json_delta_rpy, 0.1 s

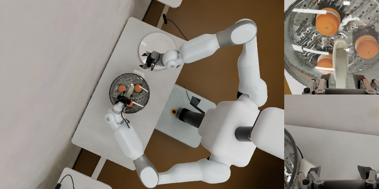R 636 -174 276, 56 11 -82, 21 -98 1, 72. L 610 67 289, 2 -50 -87, 100 2 0, 45. Camera 511 78 1466, 1 -4 -100, -89 -45 1

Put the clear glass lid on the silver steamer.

{"right": {"grip": 0.82}, "left": {"position": {"x": -0.1, "y": 8.7, "z": 15.1}, "rotation": {"roll": 0.0, "pitch": -0.2, "yaw": 0.1}}}
